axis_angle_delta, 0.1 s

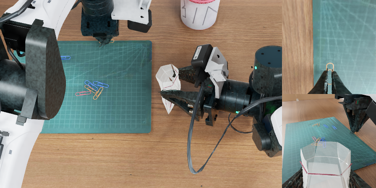R 369 -16 70, 32 93 -19, 94 -33 -2, 48. L 496 120 42, 1 -1 -100, -100 -7 -1, 7. Camera -22 7 715, 50 5 -87, 4 -100 -3

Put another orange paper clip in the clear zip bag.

right position: 0.0 0.0 0.0; gripper: 4.3
left position: -0.3 -0.5 1.8; rotation: -0.39 -0.17 0.90 3.5; gripper: 0.3
